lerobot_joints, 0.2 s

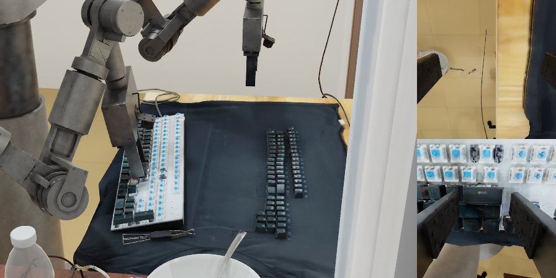R joints 133 -103 -128 -106 21 136 45, 287 -66 50, 17 7 -98, 16 -99 -4, 46. L joints -118 -88 105 -108 -12 134 -21, 476 423 53, -1 0 -100, 2 -100 0, 94. Camera 573 -1208 713, -11 88 -46, 99 13 0
{"right_j1.pos": 133.0, "right_j2.pos": -102.5, "right_j3.pos": -128.1, "right_j4.pos": -106.1, "right_j5.pos": 20.5, "right_j6.pos": 135.6, "right_j7.pos": 44.8, "right_grip.pos": 49, "left_j1.pos": -118.1, "left_j2.pos": -88.4, "left_j3.pos": 104.5, "left_j4.pos": -107.6, "left_j5.pos": -11.5, "left_j6.pos": 134.5, "left_j7.pos": -21.3, "left_grip.pos": 100}

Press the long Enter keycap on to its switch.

{"right_j1.pos": 135.2, "right_j2.pos": -102.5, "right_j3.pos": -128.9, "right_j4.pos": -104.7, "right_j5.pos": 23.6, "right_j6.pos": 134.9, "right_j7.pos": 47.5, "right_grip.pos": 8, "left_j1.pos": -117.7, "left_j2.pos": -88.3, "left_j3.pos": 104.5, "left_j4.pos": -107.8, "left_j5.pos": -11.4, "left_j6.pos": 134.3, "left_j7.pos": -21.3, "left_grip.pos": 100}
